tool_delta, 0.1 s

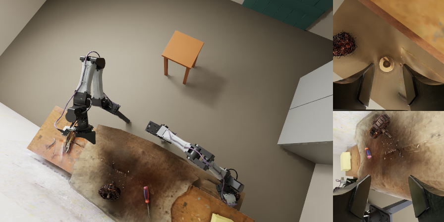R -442 999 62, 1 42 -91, -58 74 34, 69. L 395 1260 -283, 11 63 -77, -99 -1 -14, 53. Camera 1278, 0 97 23, 100 0 0

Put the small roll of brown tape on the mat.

R499501502499500500501 L501499501501500500501
